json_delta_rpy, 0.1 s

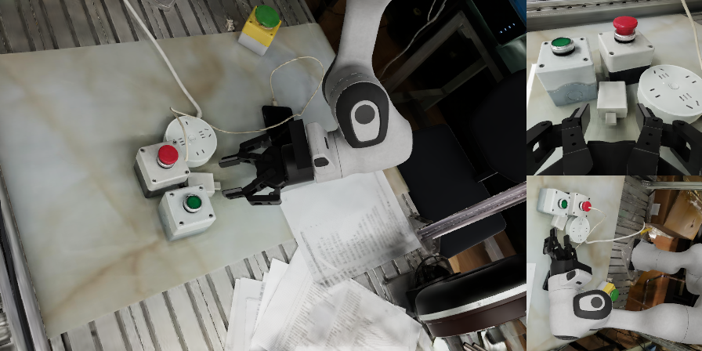R 577 -44 46, -23 -80 -56, -96 28 0, 52. Camera 810 -407 749, -26 51 -82, 40 83 39

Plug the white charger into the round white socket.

{"arm": {"position": {"x": -0.2, "y": -0.9, "z": -1.0}}}
